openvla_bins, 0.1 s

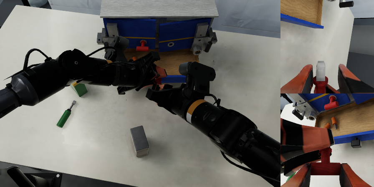R 57 -10 538, -44 -34 83, 84 18 52, 40. L 46 -46 554, 79 0 61, 54 -48 -70, 31. Camera 704, 1 -47 -88

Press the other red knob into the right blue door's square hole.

128 128 128 128 128 128 65 127 128 127 128 128 128 81
